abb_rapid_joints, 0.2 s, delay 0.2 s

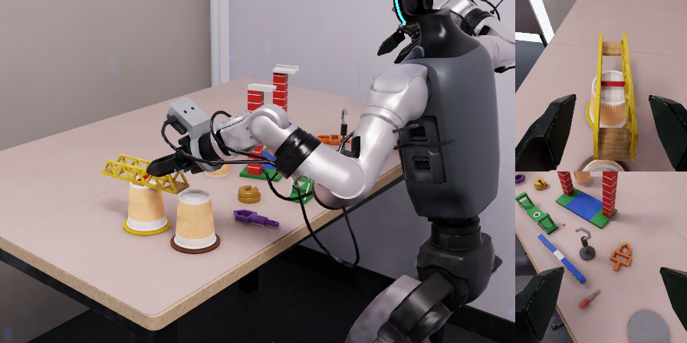R joints 3 -81 -40 11 37 28 89, 229 -294 207, 48 65 -59, 80 -60 -1, 82. L joints -7 56 43 -12 -47 63 -12, 306 357 128, 89 9 -45, 11 -99 2, 63. Camera -489 1169 564, 55 -75 -37, -80 -60 1
T_ROB_R: MoveAbsJ [3.1,-81.0,-40.3,11.0,37.0,28.3,89.1], vmax, fine, tool0;
T_ROB_R: g_MoveTo 81.8;
T_ROB_L: MoveAbsJ [-7.3,55.9,43.1,-12.2,-46.7,63.2,-11.8], vmax, fine, tool0;
T_ROB_L: g_MoveTo 63.1;

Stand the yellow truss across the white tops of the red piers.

T_ROB_L: MoveAbsJ [-7.6,55.6,42.4,-12.4,-46.3,62.9,-11.5], vmax, fine, tool0;
T_ROB_L: g_MoveTo 62.4;
